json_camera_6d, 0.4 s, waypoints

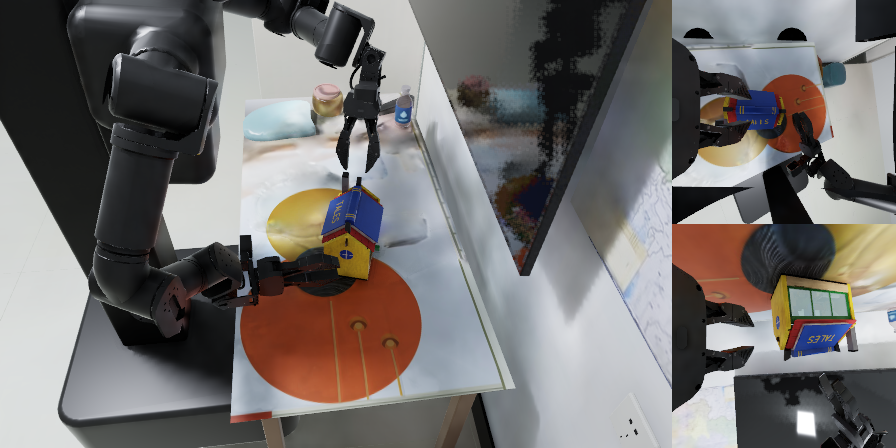R -5 103 1181, 98 -10 18, 7 -63 -77, 40. L 50 -138 1222, -7 92 38, -98 -13 12, 44. Camera 1032, 0 -70 -71
{"right": {"position": [-0.005, 0.103, 1.181], "rotation": [-0.194, -0.767, 0.612, 0.072, -0.634, -0.770], "gripper": 0.040}, "left": {"position": [0.050, -0.138, 1.222], "rotation": [-0.160, 0.362, -0.918, -0.984, -0.127, 0.121], "gripper": 0.044}}

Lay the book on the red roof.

{"right": {"position": [-0.013, 0.107, 1.171], "rotation": [-0.194, -0.765, 0.614, 0.072, -0.635, -0.769], "gripper": 0.040}, "left": {"position": [0.050, -0.138, 1.223], "rotation": [-0.160, 0.361, -0.919, -0.985, -0.125, 0.122], "gripper": 0.044}}
